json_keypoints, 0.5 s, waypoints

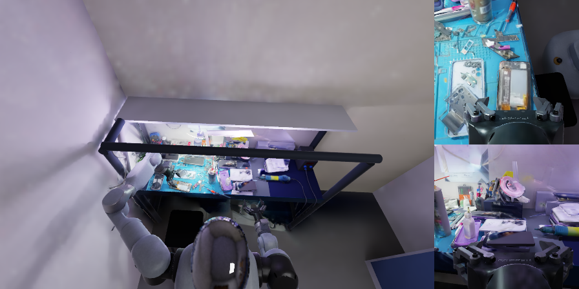R 416 -219 109, 95 14 -29, 15 -99 0, 102. L 540 301 43, -5 -44 -90, -99 14 -1, 83. Camera -64 15 1239, 64 1 -77, 4 -100 2
{"right": {"points": [302.4, -235.5, 144.4, 407.1, -158.5, 109.4, 424.9, -278.9, 109.3]}, "left": {"points": [546.4, 353.2, 150.8, 488.8, 307.9, 42.7, 591.0, 293.9, 43.3]}}

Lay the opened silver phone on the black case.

{"left": {"points": [543.3, 357.6, 145.8, 482.8, 316.4, 37.7, 583.8, 296.8, 37.6]}}
